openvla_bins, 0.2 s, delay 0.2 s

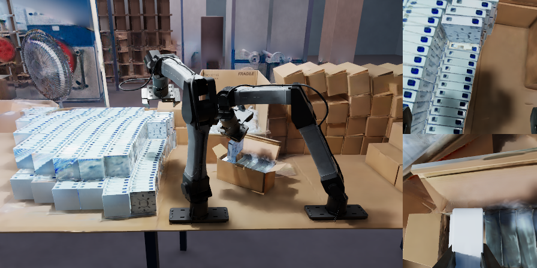R 139 17 1252, 28 44 85, 79 40 -47, 19. L -162 -118 1287, -10 49 87, 99 -7 15, 98. Camera 664, 0 -93 -37

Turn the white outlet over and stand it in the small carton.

127 132 128 127 129 126 0 128 128 128 128 128 128 255
